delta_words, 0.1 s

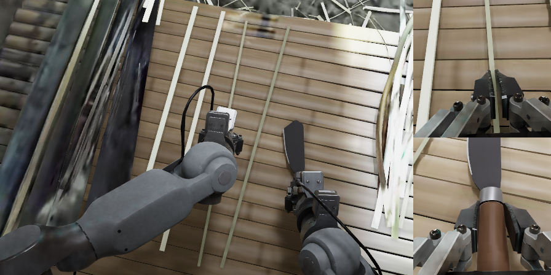R 200 1206 480, 0 71 71, 100 0 0, 27. L 40 1213 602, 11 79 61, 98 0 -18, 5. Camera 1223, 0 90 44, 100 0 0

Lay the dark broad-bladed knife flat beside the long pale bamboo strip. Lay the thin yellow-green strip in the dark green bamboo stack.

R left 1 up 7 away 1 tipaway 0 close 27 L right 1 up 6 tipaway 0 close 5
